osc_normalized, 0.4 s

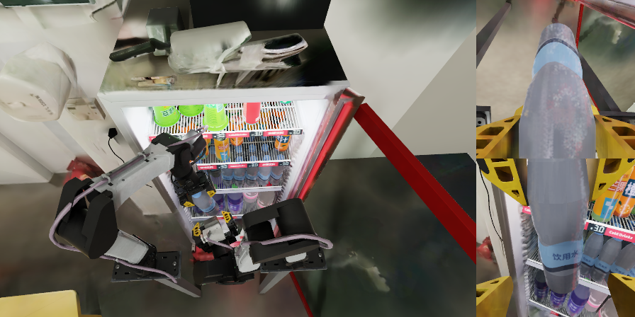R 118 24 56, 93 31 -19, 34 -93 15, 80. L 176 53 113, -19 -25 -95, 33 -93 18, 54. Camera -151 -48 852, 53 -3 -84, -6 -100 0

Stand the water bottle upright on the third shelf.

[0.131, 0.045, 0.019, -0.013, 0.000, -0.001, -0.70, 0.000, 0.000, 0.000, 0.000, 0.000, 0.000, 0.25]
